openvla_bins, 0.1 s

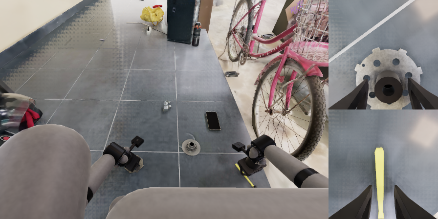R 380 293 763, 1 69 72, 93 -28 26, 28. L -151 256 792, 19 46 87, 83 40 -40, 50. Base. Camera 769, 0 -70 -72

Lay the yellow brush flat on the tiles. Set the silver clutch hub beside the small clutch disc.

128 128 129 128 128 128 80 128 128 128 128 128 128 143 128 128 128
